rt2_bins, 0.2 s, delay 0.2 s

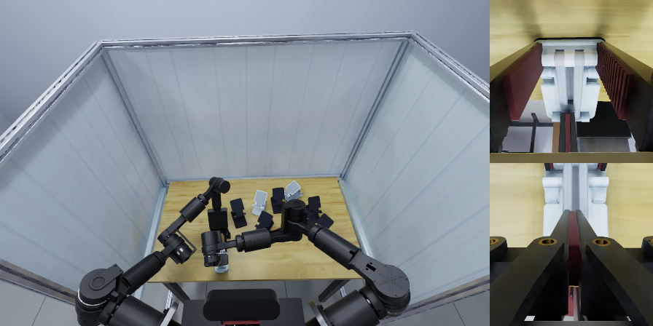R 269 116 58, 30 3 -95, 7 -100 -1, 0. L 342 118 25, -59 -4 -81, 7 -100 0, 43. Camera -126 -11 1244, 65 0 -76, -2 -100 -1

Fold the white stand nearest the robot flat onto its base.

0 128 129 130 128 128 128 255 128 128 128 128 128 128 151
